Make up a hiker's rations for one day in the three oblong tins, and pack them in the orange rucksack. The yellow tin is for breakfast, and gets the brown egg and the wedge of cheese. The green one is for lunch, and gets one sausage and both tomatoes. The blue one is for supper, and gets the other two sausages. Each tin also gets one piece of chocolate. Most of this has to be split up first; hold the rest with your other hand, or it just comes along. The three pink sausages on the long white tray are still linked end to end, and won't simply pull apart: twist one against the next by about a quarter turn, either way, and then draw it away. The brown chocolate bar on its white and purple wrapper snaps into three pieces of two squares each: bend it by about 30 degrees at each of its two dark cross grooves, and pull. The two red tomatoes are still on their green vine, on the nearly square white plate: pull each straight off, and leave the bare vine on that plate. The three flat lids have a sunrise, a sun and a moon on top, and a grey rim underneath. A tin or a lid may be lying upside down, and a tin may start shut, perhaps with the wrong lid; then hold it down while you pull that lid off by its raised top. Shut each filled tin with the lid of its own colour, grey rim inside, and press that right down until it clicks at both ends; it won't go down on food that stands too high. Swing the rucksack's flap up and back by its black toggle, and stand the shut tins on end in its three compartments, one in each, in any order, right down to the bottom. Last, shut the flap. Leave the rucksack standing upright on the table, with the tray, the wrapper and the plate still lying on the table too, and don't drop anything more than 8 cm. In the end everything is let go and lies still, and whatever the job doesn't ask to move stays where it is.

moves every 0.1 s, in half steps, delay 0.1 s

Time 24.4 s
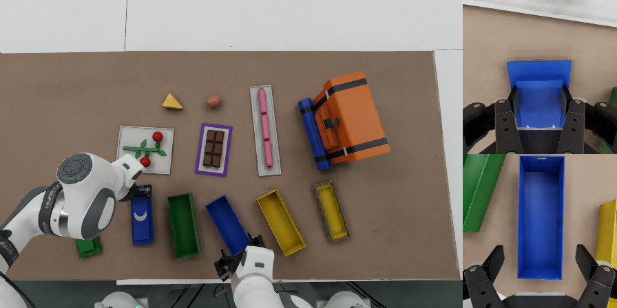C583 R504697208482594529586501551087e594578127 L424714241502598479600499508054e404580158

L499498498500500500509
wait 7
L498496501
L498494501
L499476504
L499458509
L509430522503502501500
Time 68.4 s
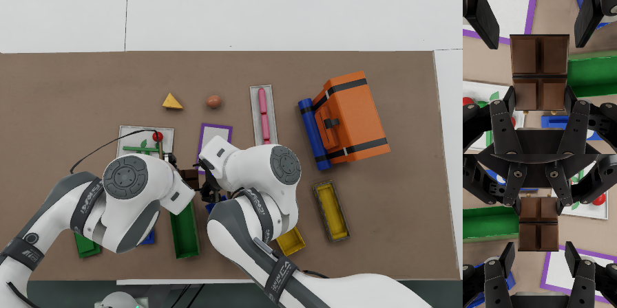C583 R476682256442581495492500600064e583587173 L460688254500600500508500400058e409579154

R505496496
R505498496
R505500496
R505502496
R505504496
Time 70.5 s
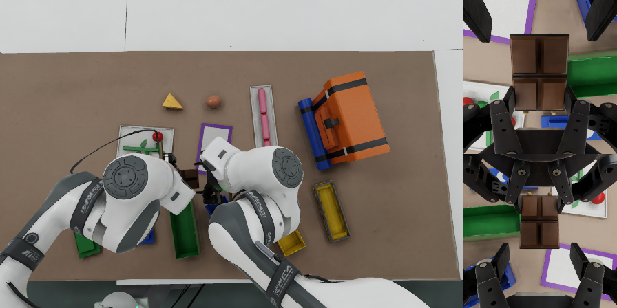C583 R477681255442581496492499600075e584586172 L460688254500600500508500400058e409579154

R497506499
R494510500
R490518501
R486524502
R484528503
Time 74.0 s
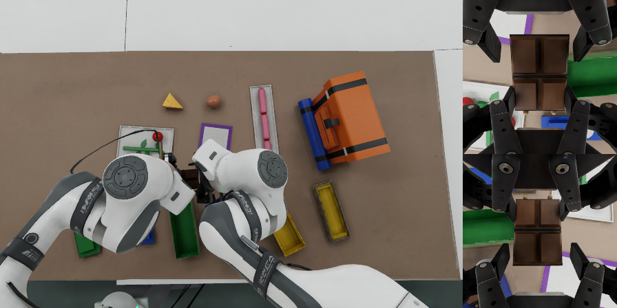C583 R471687256442581496492499600075e581589176 L460688254500600500508500400058e409579154

R505502496
R503502497
hold
hold
hold
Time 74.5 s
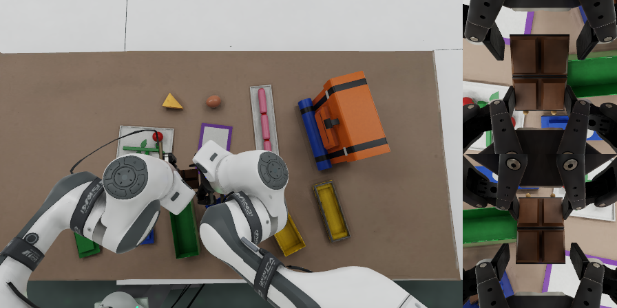C583 R472688255443582496492499600075e581589176 L460688254500600500508500400058e409579154

hold
R501498502501502502460
R501498502501502502460
R501498502501502502460
R499500503501502502460
R498500501501500502460
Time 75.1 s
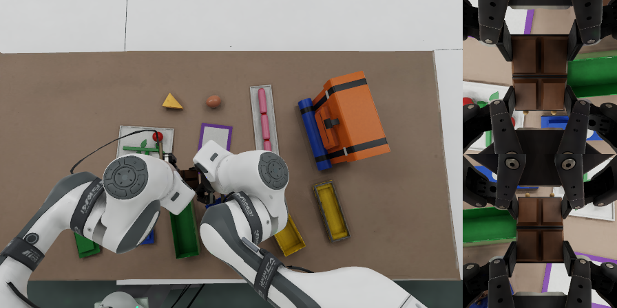C583 R472688255443582496492499600058e581589175 L460688254500600500508500400058e409579154

R498500501501500502460
R498500501501500502460
hold
hold
hold
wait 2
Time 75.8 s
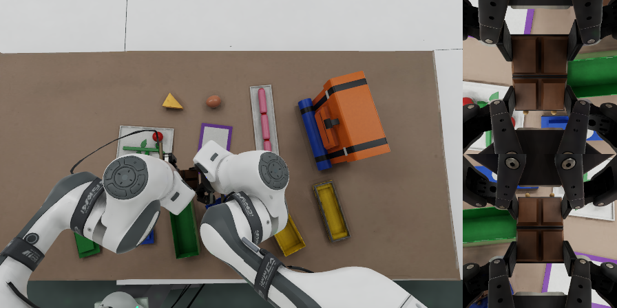C583 R472688255442582496492499600058e581589175 L460688254500600500508500400058e409579154

hold
R498500501501500504490 L501500502499500498490
R498500501500500506490 L501500502501500496490
R496502501500500519490 L503502501500500487490
R496504499497500530490 L504504501501500479490
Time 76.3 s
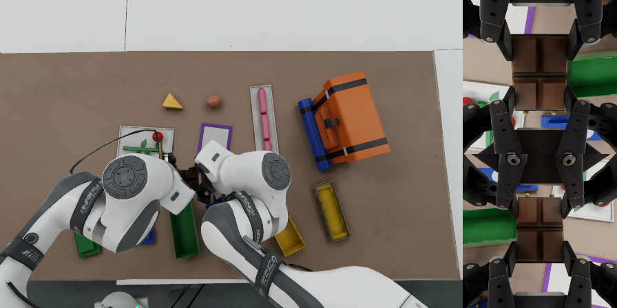C583 R472688255440580497493499600058e582589176 L460688254501600500508500400058e408579154

R494506500498500539490 L504506499502500472490
R491506499497500543490 L502506499503498470490
R487506500495498544490 L497508499503498470490
R484508501496498545490 L494508500503498472490
R492506502496496535490 L486508502503500478490
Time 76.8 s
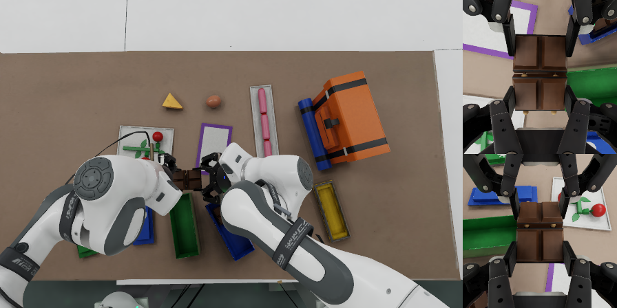C583 R474689255422563497495498600058e586589178 L462689254520598501508499400058e407579151

R503504503496494527490 L479508500502502487490
R518502505497494516490 L473504500503504495490
R527500506497494511490 L466502500
R518494503499494509490 L474500498
R515488500498494507490 L482502495
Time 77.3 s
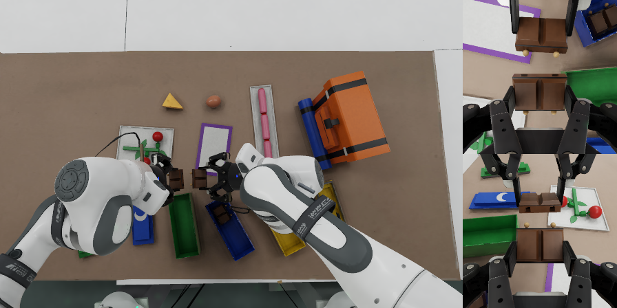C583 R478691256416553497495499600058e589590181 L459690254527596503510500400058e406578150

R512484498498494507490 L485502492
R511482496500494506490 L485504492
R511480496499494504490 L486504494
R513480496499496504490 L484502495
R513480496499496504490 L486502494
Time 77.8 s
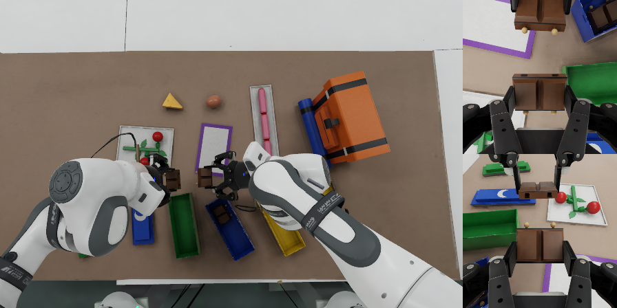C583 R481692256415553496495499600058e591589181 L457690254527596503510500400058e406578149

R515480495499496504490 L486502494
R511480496500494506490 L487502494
R505480496500494506490 L489502493
R499480496500494506490 L492502494
R495482497499496504490 L494502494
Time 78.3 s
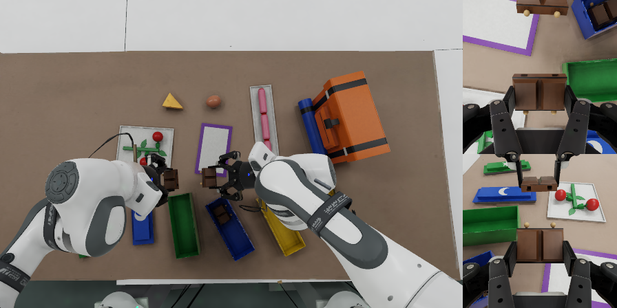C583 R484692256415553496495499600058e592588179 L455690254527596503510501400058e405578148

R494482496499496504490 L494504494
R495480497499496504490 L494504494
R496482499 L494502494
R499488503 L498500494
R499494503 L501500496
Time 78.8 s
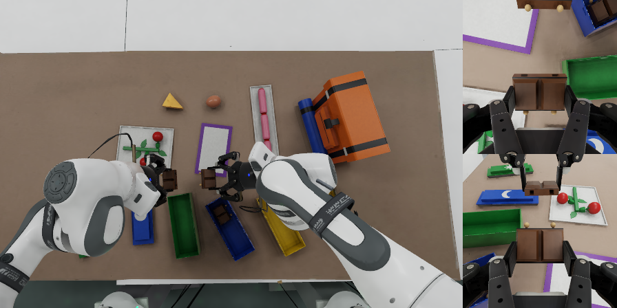C583 R484690256414551495493499600058e592588179 L454690254527596503508501400058e405578148

R497498503 L503498497
R497502503 L503500497
R496502501
R496502501
R494502502
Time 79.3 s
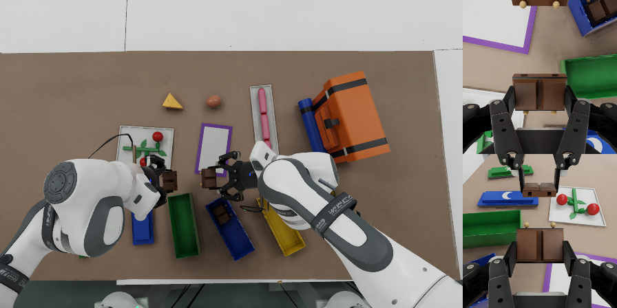C583 R484689256414551495493499600058e592588178 L455690253527596502507500400058e405578148

R496502501
R497500503
R497500503
R497500505
R497500505
R497500503
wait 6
R522502495502496493490 L504504480499496504490
R545502490504492486490 L508508460497494511490
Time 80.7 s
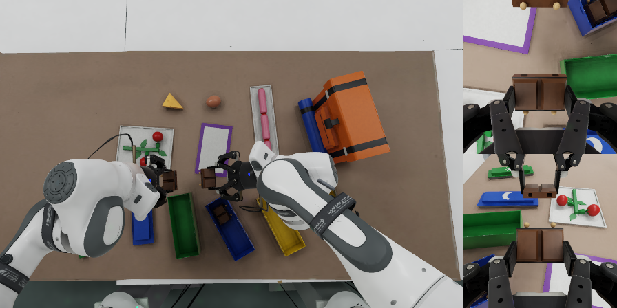C583 R484689256414551494493499600058e592587178 L455690253527596502508500400058e406578147

R572502477505488477490 L513514435498492520490
R595498461507482470490 L512516419498490526490
R596492452507482468490 L505514423500490527490
R606492438507482464490 L501522426501490529490
R612494430509482462490 L499530431501490529490
